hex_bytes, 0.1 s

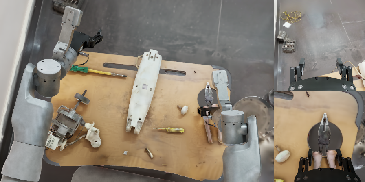R 244 1206 252, -3 92 40, 100 0 7, 53. L -151 1050 462, 28 57 77, 94 -2 -33, 69. Camera 1222, 0 97 25, 100 0 0

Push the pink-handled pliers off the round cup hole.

80B7FB7E48028087EED45800800800800800800000
